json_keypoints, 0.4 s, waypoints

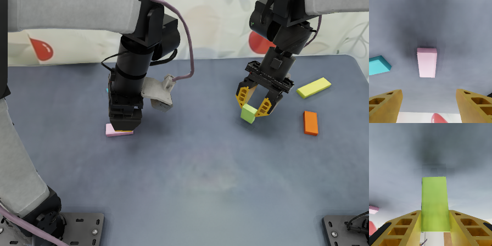R 255 -92 74, -36 32 -87, -62 -79 -4, 30. L 236 198 76, -6 32 -94, -98 -21 -1, 63. Camera -101 58 537, 56 0 -83, 1 -100 1
{"right": {"points": [299.0, -130.9, 178.7, 270.7, -72.4, 74.8, 240.1, -111.3, 73.1]}, "left": {"points": [243.8, 159.5, 188.9, 195.9, 189.8, 75.4, 276.8, 207.0, 76.0]}}

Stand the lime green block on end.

{"right": {"points": [308.7, -132.9, 167.1, 260.2, -70.7, 76.1, 246.4, -85.1, 75.8]}, "left": {"points": [243.3, 155.7, 184.4, 196.0, 189.6, 71.7, 277.2, 203.3, 71.9]}}
